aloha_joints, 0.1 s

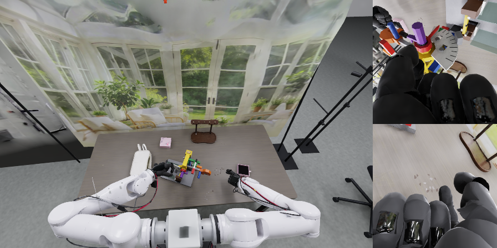R joints -67 -5 21 -109 119 0 -20, 406 -324 113, 88 47 -3, 1 4 100, 17, tips -13 -138 204, -3 -155 195, -10 -118 108, 4 -116 106, 15 -113 97. L joints 25 -12 2 -135 -19 18 7, 343 57 283, -22 -86 -46, 97 -12 -23, 0, tips 2 152 191, 2 143 171, -8 128 111, 4 125 96, 20 119 86. Camera -103 -8 1268, 65 -3 -76, -5 -100 -1
[0.434, -0.208, 0.039, -2.362, -0.329, 0.322, 0.124, 0.00, 0.002, 0.152, 0.191, 0.002, 0.143, 0.171, -0.008, 0.128, 0.111, 0.004, 0.125, 0.096, 0.020, 0.119, 0.086, -1.173, -0.093, 0.375, -1.897, 2.071, 0.008, -0.351, 0.17, -0.013, -0.138, 0.204, -0.003, -0.155, 0.195, -0.010, -0.118, 0.108, 0.004, -0.116, 0.106, 0.015, -0.113, 0.097]

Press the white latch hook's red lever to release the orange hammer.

[0.339, -0.258, 0.074, -2.332, -0.229, 0.278, 0.058, 0.00, 0.002, 0.152, 0.191, 0.002, 0.143, 0.171, -0.008, 0.128, 0.111, 0.004, 0.125, 0.096, 0.020, 0.119, 0.086, -1.172, -0.094, 0.376, -1.892, 2.073, 0.012, -0.348, 0.20, -0.013, -0.138, 0.203, -0.003, -0.155, 0.195, -0.010, -0.118, 0.108, 0.004, -0.116, 0.107, 0.015, -0.113, 0.096]
